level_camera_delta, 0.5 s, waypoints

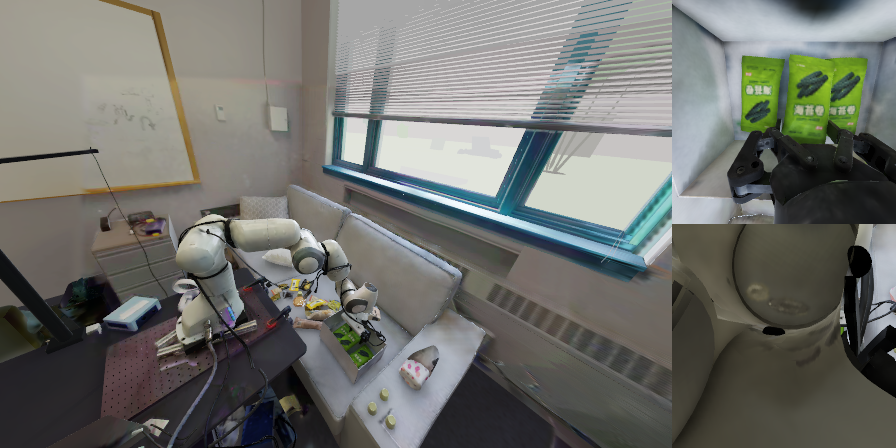R 175 1035 690, -13 99 -10, -62 0 79, 74. Camera 1075, 3 45 89, 100 -6 0

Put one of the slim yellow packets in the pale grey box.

R499468500500500500508
